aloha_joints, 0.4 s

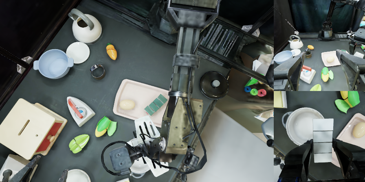R joints 20 29 -20 -16 75 65, -131 34 123, 22 18 -96, 75 -66 5, 37. L joints 8 -52 74 5 -21 -4, 37 178 260, 10 -99 -2, -99 -10 1, 68. Camera -101 10 698, 11 -20 -97, -87 -49 0
[0.138, -0.914, 1.298, 0.081, -0.364, -0.078, 1.00, 0.344, 0.504, -0.347, -0.283, 1.305, 1.141, 0.54]

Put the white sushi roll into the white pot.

[0.138, -0.914, 1.298, 0.081, -0.364, -0.078, 1.00, 0.350, 0.586, -0.508, -0.265, 1.315, 1.019, 0.42]
